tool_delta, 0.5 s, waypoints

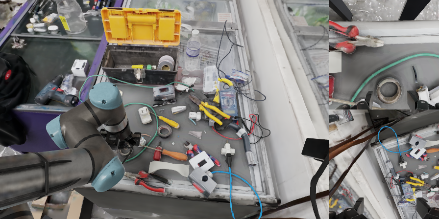R 292 341 126, 18 88 44, -92 -1 39, 88. L -148 726 326, 0 100 0, -99 0 11, 60. Camera 768, 0 83 56, 100 0 0

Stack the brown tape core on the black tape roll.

R500500500 L500500531500500500499
